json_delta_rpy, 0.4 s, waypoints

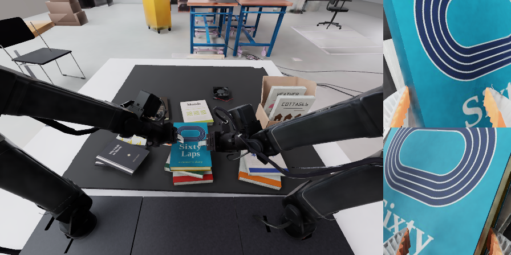R 253 -65 77, 43 63 -65, 37 -77 -52, 52. L 264 50 80, 32 -56 -76, -21 -83 52, 51. Camera -132 -9 539, 72 0 -70, 0 -100 0

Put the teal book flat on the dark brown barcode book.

{"right": {"position": {"x": 3.8, "y": 16.5, "z": 29.6}, "rotation": {"roll": 4.0, "pitch": -3.2, "yaw": 2.7}}, "left": {"position": {"x": 5.3, "y": -17.3, "z": 29.9}, "rotation": {"roll": -4.7, "pitch": -3.0, "yaw": -2.4}, "grip": 0.55}}
